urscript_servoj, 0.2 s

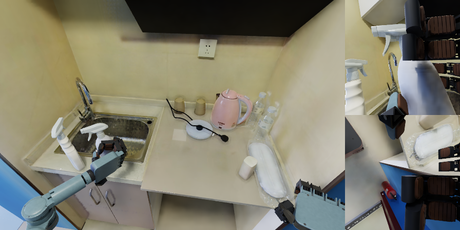R joints 76 -84 -123 -124 -87 69 59, 265 -376 143, 7 -10 -99, -49 86 -12, 85, tips -76 -61 117, -98 -158 118, -74 -171 114, -14 -81 61, 5 -92 52. L joints -80 -91 -104 97 -84 -56 13, 509 286 141, 73 67 13, 64 -74 21, 65, tips -70 70 110, -88 151 115, -61 157 113, -12 82 60, 8 92 53. Torso joints 191. Base. Camera 57 1 686, 78 0 -63, 0 -100 0
servoj([1.3292, -1.4705, -2.1450, -2.1627, -1.5206, 1.2116, 1.0363]) # right
rq_move(105) # right
set_thumb([-0.076, -0.061, 0.117]) # right
set_index([-0.098, -0.158, 0.118]) # right
set_middle([-0.074, -0.171, 0.114]) # right
set_ring([-0.014, -0.081, 0.061]) # right
set_little([0.005, -0.092, 0.052]) # right
servoj([-1.3892, -1.5804, -1.8174, 1.6907, -1.4719, -0.9825, 0.2341]) # left
rq_move(141) # left
set_thumb([-0.070, 0.070, 0.110]) # left
set_index([-0.088, 0.151, 0.115]) # left
set_middle([-0.061, 0.157, 0.113]) # left
set_ring([-0.012, 0.082, 0.060]) # left
set_little([0.008, 0.092, 0.053]) # left
set_torso([0.191])
set_base([0.000, 0.000, 0.0000])

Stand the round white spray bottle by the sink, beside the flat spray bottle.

rq_move(103) # right
set_thumb([-0.075, -0.061, 0.117]) # right
set_index([-0.097, -0.158, 0.118]) # right
set_ring([-0.014, -0.081, 0.062]) # right
set_little([0.006, -0.092, 0.053]) # right
servoj([-1.3523, -1.5624, -1.8983, 1.7406, -1.4693, -1.0093, 0.2229]) # left
rq_move(176) # left
set_thumb([-0.071, 0.070, 0.110]) # left
set_middle([-0.062, 0.157, 0.114]) # left
set_ring([-0.012, 0.082, 0.061]) # left
set_base([0.000, 0.000, 0.0006])
